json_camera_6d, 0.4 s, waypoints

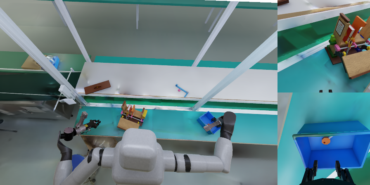R 701 284 1075, 23 37 90, -43 -79 44, 42. L -357 259 1032, 57 -15 81, 76 47 -45, 14. Camera 1196, 2 -49 -87
{"right": {"position": [0.701, 0.284, 1.075], "rotation": [-0.872, 0.488, 0.018, -0.433, -0.789, 0.436], "gripper": 0.042}, "left": {"position": [-0.357, 0.259, 1.032], "rotation": [0.307, -0.871, -0.383, 0.761, 0.466, -0.451], "gripper": 0.014}}

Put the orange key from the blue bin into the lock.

{"right": {"position": [0.724, 0.328, 1.180], "rotation": [-0.874, 0.487, 0.012, -0.434, -0.789, 0.434], "gripper": 0.041}, "left": {"position": [-0.357, 0.259, 1.032], "rotation": [0.308, -0.871, -0.382, 0.761, 0.466, -0.450], "gripper": 0.014}}
